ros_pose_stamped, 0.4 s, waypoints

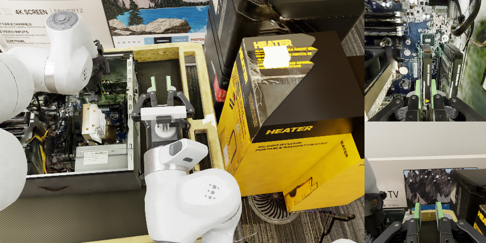R 477 41 330, 100 -3 -1, -3 -100 -1, 28. L 617 234 78, 4 0 -100, 100 -1 4, 17. Camera 77 39 957, 43 -5 -90, -11 -99 0
right_pose: {position: {x: 0.4765, y: 0.0407, z: 0.3301}, orientation: {x: 0.709, y: -0.016, z: 0.705, w: 0.007}}
right_gripper: {position: 0.0278}
left_pose: {position: {x: 0.6170, y: 0.2339, z: 0.0778}, orientation: {x: 0.712, y: 0.702, z: 0.012, w: 0.015}}
left_gripper: {position: 0.0165}

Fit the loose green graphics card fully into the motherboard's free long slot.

right_gripper: {position: 0.0281}
left_pose: {position: {x: 0.6159, y: 0.2340, z: 0.0868}, orientation: {x: 0.712, y: 0.702, z: 0.012, w: 0.015}}
left_gripper: {position: 0.0315}
